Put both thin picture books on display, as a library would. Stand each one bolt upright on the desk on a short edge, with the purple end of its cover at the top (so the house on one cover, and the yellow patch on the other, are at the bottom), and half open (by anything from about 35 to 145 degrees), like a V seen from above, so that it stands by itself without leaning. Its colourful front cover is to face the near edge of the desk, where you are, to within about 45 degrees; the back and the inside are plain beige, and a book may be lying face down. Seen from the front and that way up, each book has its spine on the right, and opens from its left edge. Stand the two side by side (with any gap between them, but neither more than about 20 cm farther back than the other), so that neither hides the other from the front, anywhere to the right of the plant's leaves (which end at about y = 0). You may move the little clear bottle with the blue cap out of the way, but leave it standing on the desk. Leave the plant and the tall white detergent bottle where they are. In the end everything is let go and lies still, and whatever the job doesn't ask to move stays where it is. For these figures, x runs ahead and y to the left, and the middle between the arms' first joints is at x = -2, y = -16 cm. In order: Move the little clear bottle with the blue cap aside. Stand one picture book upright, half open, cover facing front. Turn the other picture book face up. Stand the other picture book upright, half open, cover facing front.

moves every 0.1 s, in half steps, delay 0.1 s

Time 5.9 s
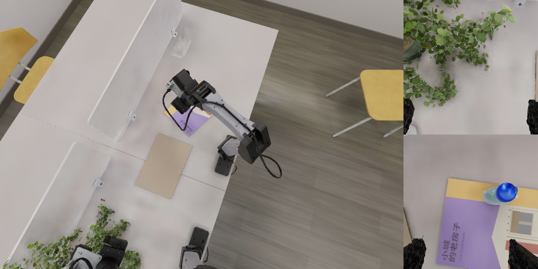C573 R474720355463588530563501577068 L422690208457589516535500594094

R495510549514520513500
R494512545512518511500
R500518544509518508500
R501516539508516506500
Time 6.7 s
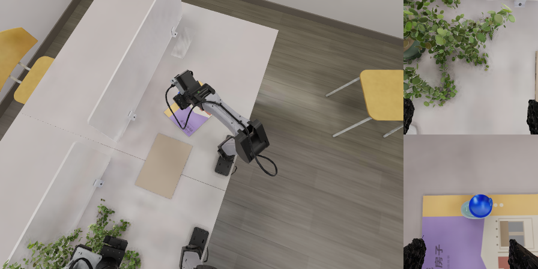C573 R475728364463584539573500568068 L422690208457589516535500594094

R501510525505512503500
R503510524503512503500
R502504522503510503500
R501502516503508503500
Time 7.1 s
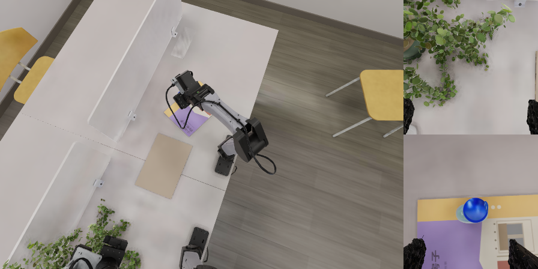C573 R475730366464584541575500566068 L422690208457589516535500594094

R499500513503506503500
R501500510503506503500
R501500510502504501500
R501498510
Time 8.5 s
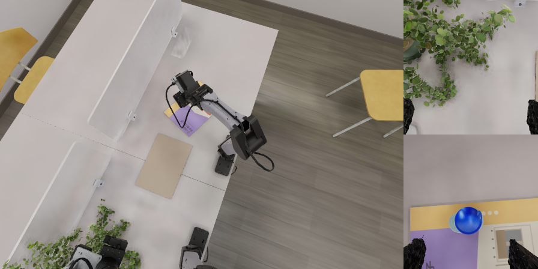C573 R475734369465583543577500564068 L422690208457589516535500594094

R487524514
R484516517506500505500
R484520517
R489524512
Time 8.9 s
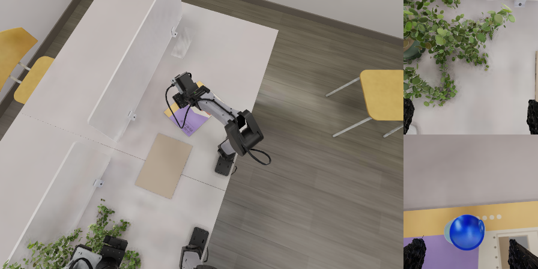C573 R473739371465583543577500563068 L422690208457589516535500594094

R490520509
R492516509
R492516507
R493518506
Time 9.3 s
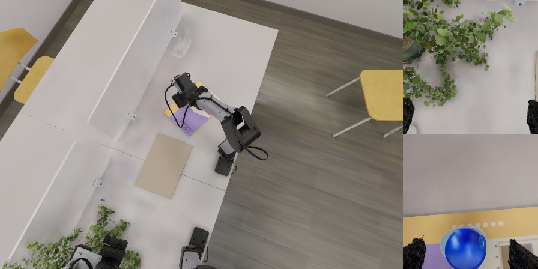C573 R472742372464583544577500563068 L422690208457589516535500594094

R495518504
R496512501
R498508499
R499504498
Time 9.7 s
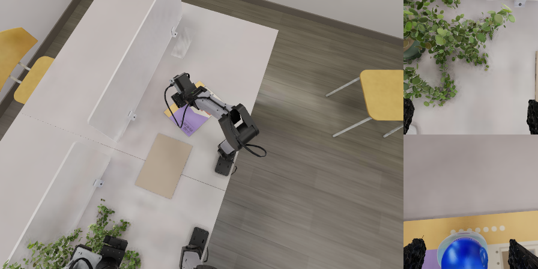C573 R471743373464582544577500563068 L422690208457589516535500594094

R499506496
R501506496498500499460
R501506496498500499460
R501506496498500499460
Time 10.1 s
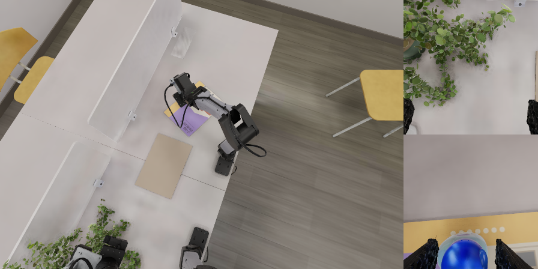C573 R471743374464582544577500563042 L422690208457589516535500594094

R503506495498500499464
R503506495498500499464
R503506495498500499464
R503506495
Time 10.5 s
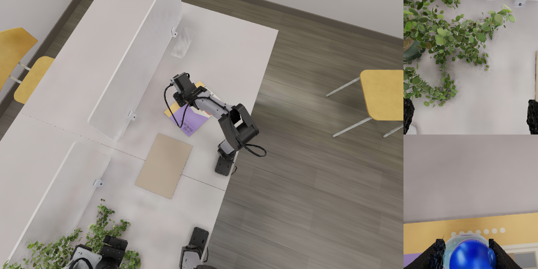C573 R471743374464582544578500563037 L422690208457589516535500594094

R503506495
R503506497
R503506495
R503506495
R503506495
R503506497
R503506497
R503506495
R503506495
R503504495
R503504497
R503504495
R516468504499510498490
R529430513498520499490
R552430529499524498490
R570430547502526499490
R572430562512524505490
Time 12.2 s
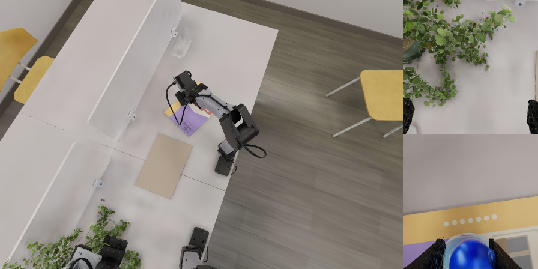C573 R477743374471586541582501557037 L422690208457589516535500594094

R566428568517522508490
R560428570519518507490
R556428571521514507490
R555428576523512506490
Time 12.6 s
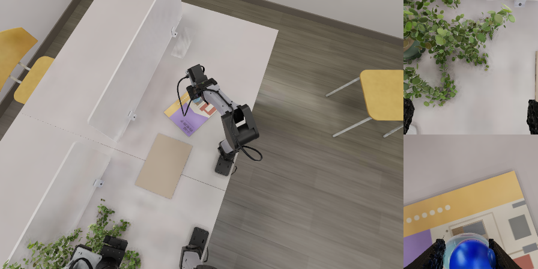C573 R491743381480588543591501542037 L422690208457589516535500594094

R554430578523510506490
R554434580523510506490
R553438583521510507490
R553444583518510505490
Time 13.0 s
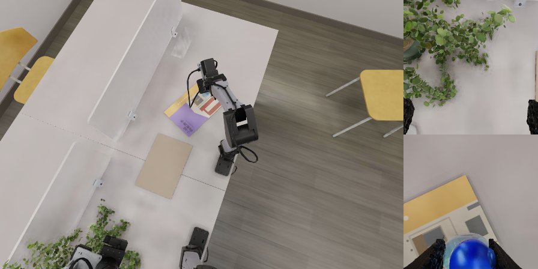C573 R504741388486587547596499530037 L422690208457589516535500594094

R553444583520508505490
R555442584520508505490
R557440583520508505490
R557440588522508504490
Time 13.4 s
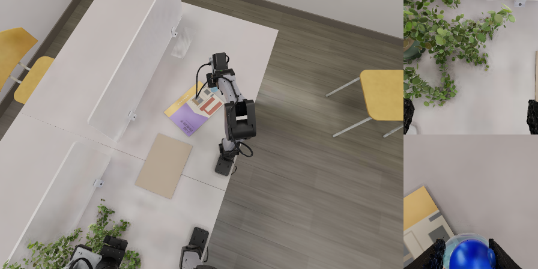C573 R516742395491588547598500518036 L422690208457589516535500594094

R558440587521508502490
R560442587521510502490
R562442586521510500490
R565442587521510500490
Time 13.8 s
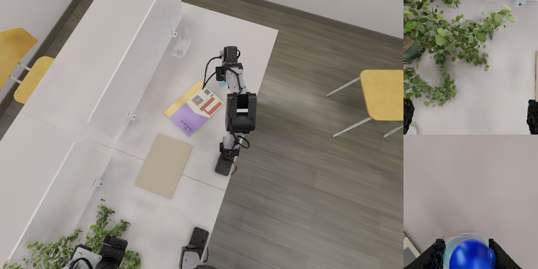C573 R528742404496588548600500508036 L422690208457589516535500594094

R567442587521510500490
R568444584518510499490
R568446582518512499490
R567450581518512499490
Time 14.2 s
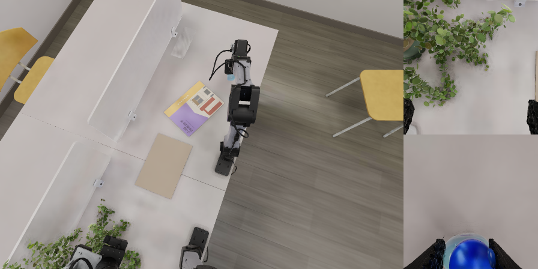C573 R538741411501587549600500498036 L422690208457589516535500594094

R563452575518510497490
R550452565516508497490
R534462555516506497490
R522472546518506497490
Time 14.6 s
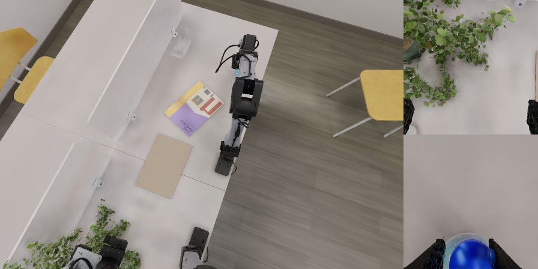C573 R548742419505587549599500490036 L422690208457589516535500594094

R519480543518508497490
R519480544520508496490
R519480544520508496490
R520484542517508495490
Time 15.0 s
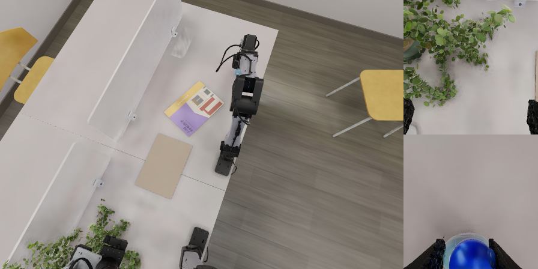C573 R549744420505587549599501487036 L422690208457589516535500594094

R519490538515508496490
R521494536515506496490
R520500532513506496490
R518502528511506495490
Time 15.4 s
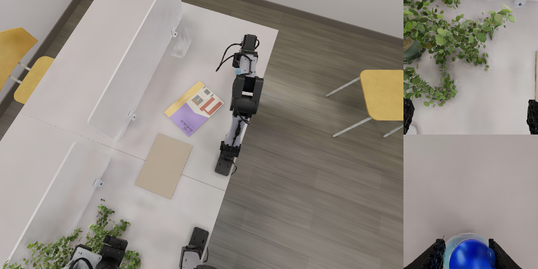C573 R550744422507585552599501484036 L422690208457589516535500594094

R517502524509504495490
R515502523507504496490
R514502519505504496490
R514502519505502496490
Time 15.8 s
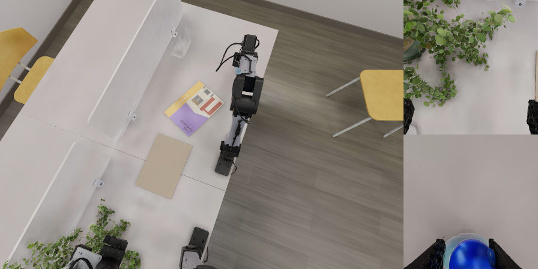C573 R551744423508584553599501483036 L422690208457589516535500594094

R513502517505502496490
R513502515
R509502510
R508502506
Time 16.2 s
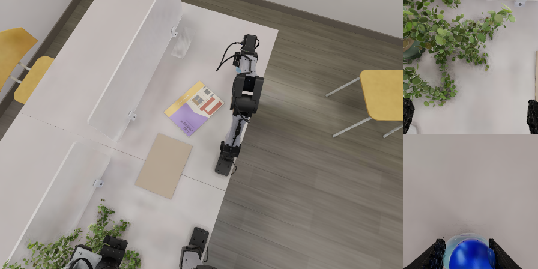C573 R551744425509583555598501483036 L422690208457589516535500594094

R506502505
R505502503
R505502503
R505502503
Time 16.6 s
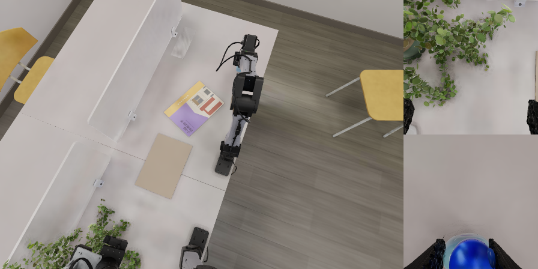C573 R552744426510582556598500482036 L422690208457589516535500594094

R504502501
R504502501
R504502501
R504502501
R504502501
R504502501
R504502499
R504502499
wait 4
R501502498
R501502498498500501523
R501502498498500501523
R501502496498500501520
R496484499
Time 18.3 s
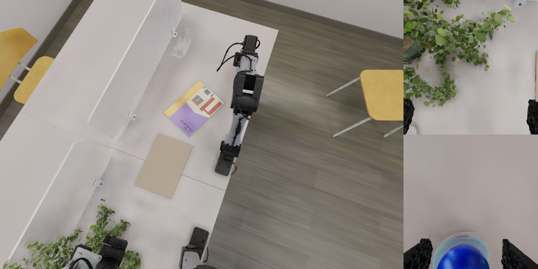C573 R553748425510584553598500481058 L422690208457589516535500594094

R492468507508498498500
R492468507508498498500
R488432481508498498500
R487396454508498500500
R486402458508498500500
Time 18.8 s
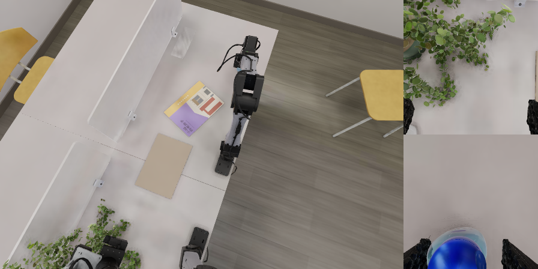C573 R553747423510585552598500481058 L422690208457589516535500594094

R490432474506498500500
R492480488
R493508490
R494506493
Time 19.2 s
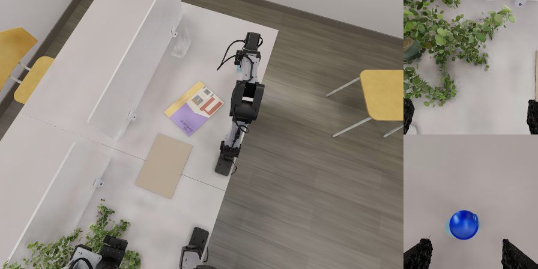C573 R553735420511582556598500481058 L422690208457589516535500594094

R495504497
R496502499
R496502501
R496502501
R496502501
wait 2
R495488491
R495476483
R486464467499496498500
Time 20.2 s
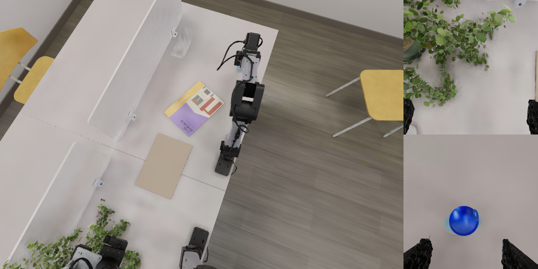C573 R552736419511583554598500481058 L422690208457589516535500594094

R478450454501492496500
R469450451497476490505
R462458455494464485505
R459478458491454482506
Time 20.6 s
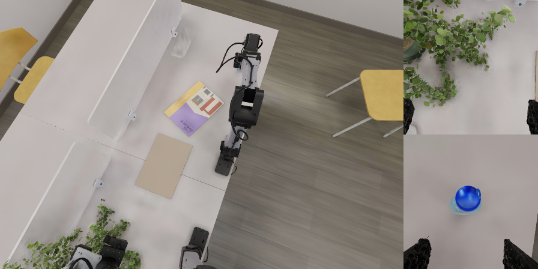C573 R550731413510584554599497486061 L422690208457589516535500594094

R456492455486448481500
R453496453486446481505
R452492456488444481500
R450490456491442482506
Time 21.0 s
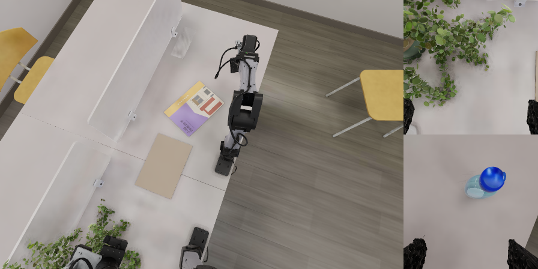C573 R545731407506587549599488509067 L422690208457589516535500594094

R452490456491442482500
R452492456491442482505
R452494456491442482500
R452496456491442484506
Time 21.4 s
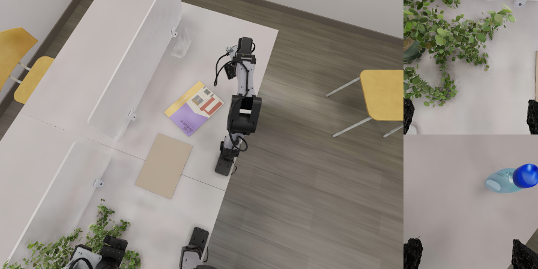C573 R539731401502589545591480536074 L422690208457589516535500594094

R454496455491442484500
R454496455492444486505
R453496453492442486500
R453496453490442486505
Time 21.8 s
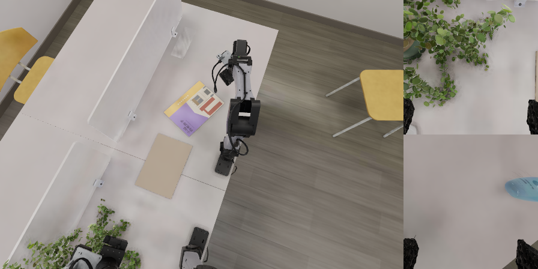C573 R534732396498592540576475560080 L422690208457589516535500594094

R453498453490442486500
R453498451490442486506
R452498449490442488500
R456498448490442488506
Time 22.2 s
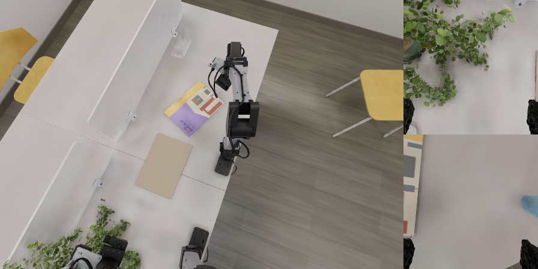C573 R527733391496594535554473580087 L422690208457589516535500594094

R456498448490442488500
R456500448490442488500
R456500448490442488500
R460500447490442488500
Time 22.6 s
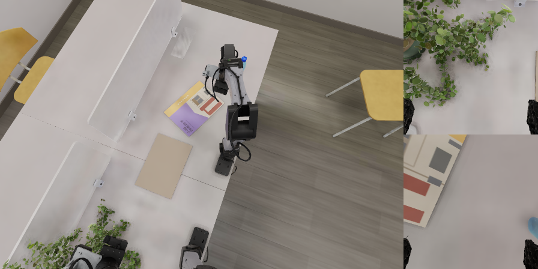C573 R521733386493595529528473592092 L422690208457589516535500594094

R462500447490444488500
R461502445490444488500
R461502445490444488500
R465502444490444488500
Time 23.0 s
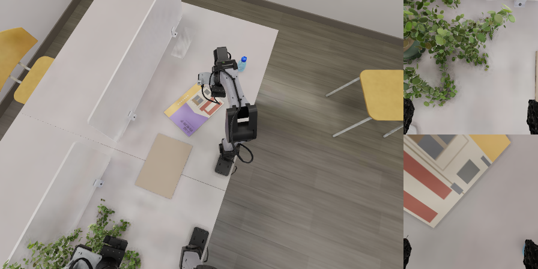C573 R515734380491597524500476597092 L422690208457589516535500594094

R467500445490444488500
R469502444490444488500
R469502444488444489500
R471502442488444487500
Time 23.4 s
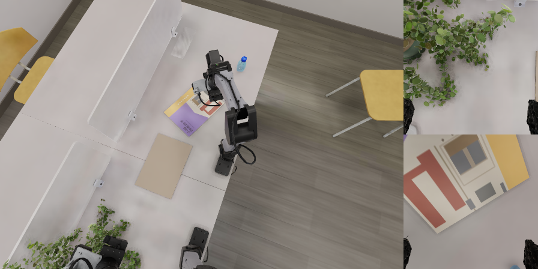C573 R509735375490598519472479594092 L422690208457589516535500594094

R471502442488444487500
R473502441488444487500
R475504443488444487500
R478504444490458488500
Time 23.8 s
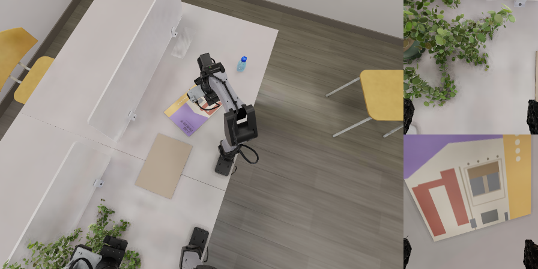C573 R502735369490599513446483582092 L422690208457589516535500594094

R483504447491470490500
R488504451491482492500
R494500458494490493500
R495498462494494495500
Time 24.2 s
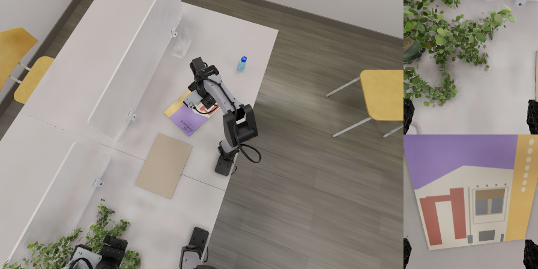C573 R497737364491599510433487573092 L422690208457589516535500594094

R498498463494496495500
R499498467494496495500
R499498467494498495500
R499498467494498495500
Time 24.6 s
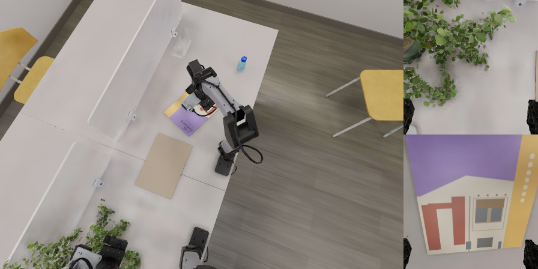C573 R496737362491599509430487570092 L422690208457589516535500594094

R502498472494502495500
R508496477494504495500
R510496478494504495500
R510496478494504495500
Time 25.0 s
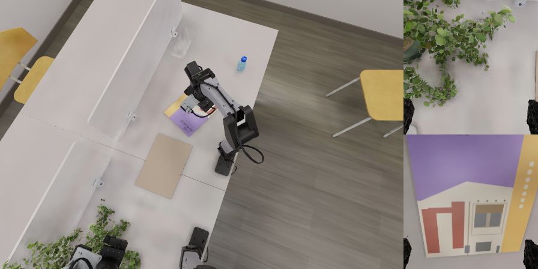C573 R494737361491599509428487568092 L422690208457589516535500594094

R511496480494504495500
R511496480494504495500
R510496483496504495500
R506498486
R504500491
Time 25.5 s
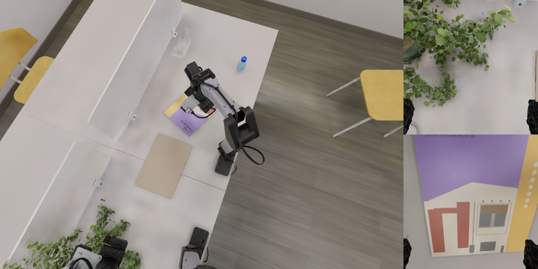C573 R495736359492599508429489569092 L422690208457589516535500594094

R503502497
hold
hold
hold
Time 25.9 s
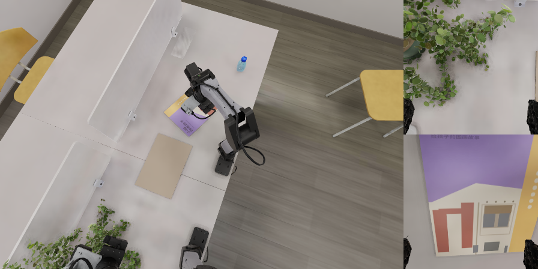C573 R495736358494600507429490570092 L422690208457589516535500594094

R505530496
R512560490
R509554495
R501552512508502506500
R495550524513502511500
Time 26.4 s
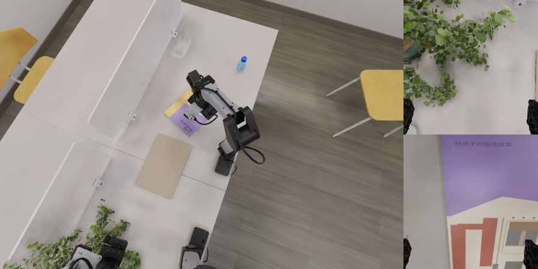C573 R499745352497600501429497570092 L422690208457589516535500594094

R494546523513500509500
R493544525513500509500
R486538531513500511500
R488542531513500509500
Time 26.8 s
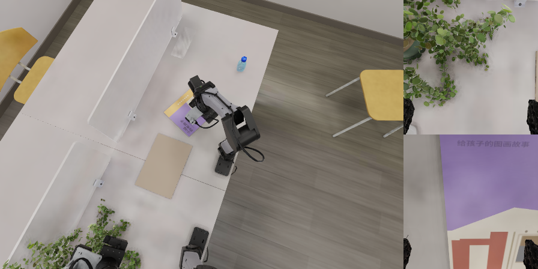C573 R500753351497600503429496571092 L422690208457589516535500594094

R489538528510500507500
R487530527508500506500
R489528526506500505500
R490528524506500505500
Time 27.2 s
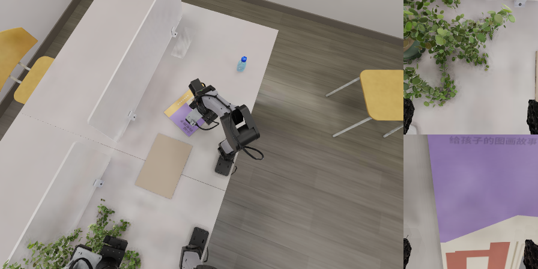C573 R499758352495600505429493571092 L422690208457589516535500594094

R493526519
R492526517
R493526519
R493522519
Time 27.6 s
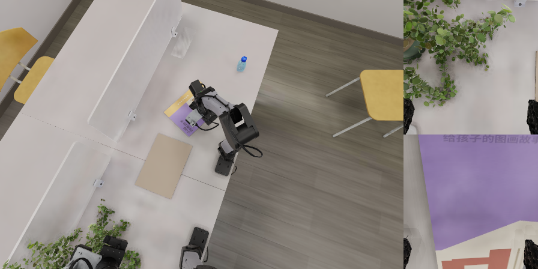C573 R499760353495600506429492570092 L422690208457589516535500594094

R492522517
R492520517
R494518516
R494514514
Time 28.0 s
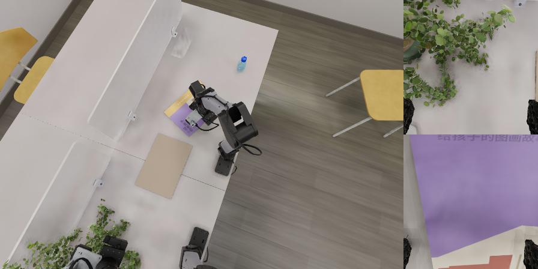C573 R499762353495600507429491570092 L422690208457589516535500594094

R494512514
R494512514
R495512512
R495508512
